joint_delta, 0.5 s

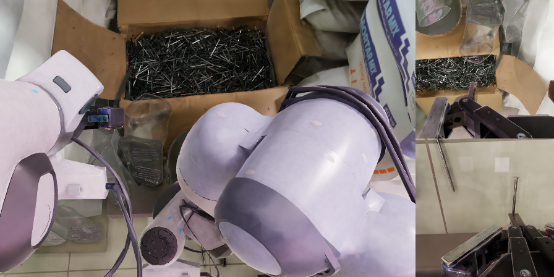R joints 28 27 21 -148 -96 163 141, 195 65 52, 18 1 -98, 0 100 1, 2. L joints -3 -63 -11 -159 -6 125 -7, 342 175 501, 46 -1 -89, 2 100 0, 88. Camera 81 -16 1030, 37 -3 -93, -4 -100 1

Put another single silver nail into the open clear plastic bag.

R503245536384528534469498 L500500500500500500500501
